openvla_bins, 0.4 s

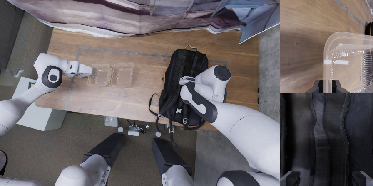R 327 -40 809, -1 14 99, 98 21 -2, 72. L -302 -111 839, 71 19 67, 69 -3 -72, 2. Camera 883, 0 -15 -99

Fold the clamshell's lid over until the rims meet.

121 123 100 135 121 120 237 128 128 128 128 128 128 0
